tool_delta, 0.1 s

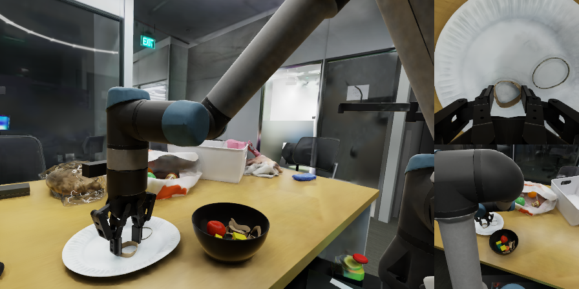R -170 255 408, 0 100 0, 49 0 87, 37. Camera 281, 1 11 99, 100 -6 0

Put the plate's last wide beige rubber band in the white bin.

R498500461500499499463
